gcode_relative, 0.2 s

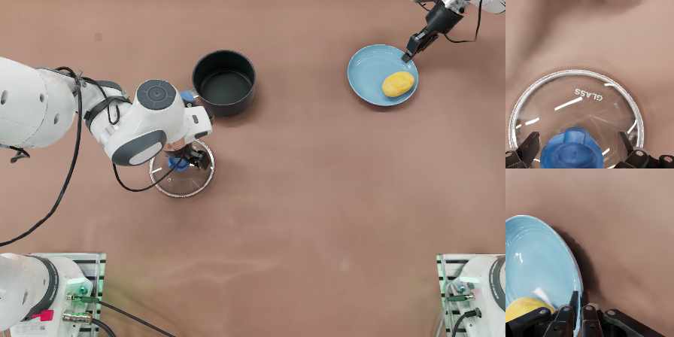R 629 -405 28, -29 40 -87, 50 -71 -50, 4. L 316 223 35, -1 2 -100, -41 -91 -2, 85. Camera -47 34 1049, 32 1 -95, 0 -100 -1

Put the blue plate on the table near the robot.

T1 G91 G1 X0.3 Y-0.2 Z0.0 A0.1 B-0.1 C-0.2 S0.5
T2 G91 G1 X-0.3 Y0.1 Z0.2 A0.0 B0.0 C0.0 S85.5
